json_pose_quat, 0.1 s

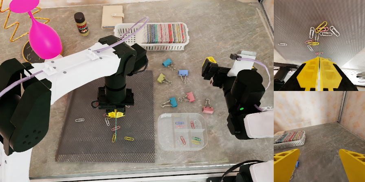R 365 -309 107, 96 -12 -25, -15 -98 -12, 93. L 231 47 54, -28 8 -96, -2 -100 -8, 1. Camera -21 -11 703, 45 -1 -89, -5 -100 -1
{"right": {"position": [0.365, -0.309, 0.107], "rotation": [0.000, 0.785, -0.097, 0.611], "gripper": 0.093}, "left": {"position": [0.231, 0.047, 0.054], "rotation": [0.040, -0.989, 0.005, 0.141], "gripper": 0.001}}

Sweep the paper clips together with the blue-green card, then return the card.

{"left": {"position": [0.193, 0.031, 0.077], "rotation": [0.031, -0.953, 0.270, 0.134], "gripper": 0.000}}
